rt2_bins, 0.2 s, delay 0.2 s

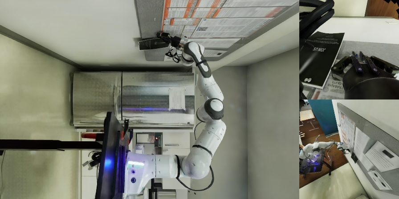R 880 35 1192, 45 3 -89, -38 91 -16, 25. Camera -6 850 1141, 41 -91 -1, 1 -1 100

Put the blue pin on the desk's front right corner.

0 128 128 128 128 128 128 180
